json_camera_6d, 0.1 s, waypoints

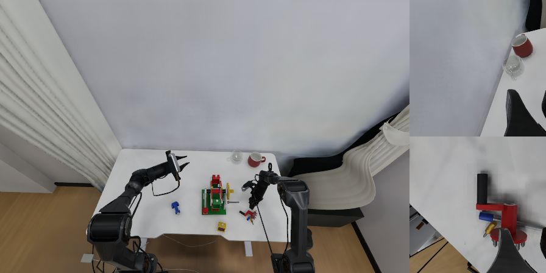R 285 408 1026, -20 88 44, 69 -19 70, 31. L -93 118 851, 77 -25 59, 36 93 -8, 24. Camera 1103, 2 -66 -75
{"right": {"position": [0.285, 0.408, 1.026], "rotation": [-0.698, -0.437, 0.567, 0.689, -0.193, 0.699], "gripper": 0.031}, "left": {"position": [-0.093, 0.118, 0.851], "rotation": [0.530, -0.278, -0.801, 0.363, 0.928, -0.081], "gripper": 0.024}}

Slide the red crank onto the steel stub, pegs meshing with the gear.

{"right": {"position": [0.290, 0.414, 1.023], "rotation": [-0.678, -0.433, 0.594, 0.710, -0.175, 0.683], "gripper": 0.032}, "left": {"position": [-0.093, 0.118, 0.851], "rotation": [0.528, -0.282, -0.801, 0.365, 0.927, -0.085], "gripper": 0.025}}
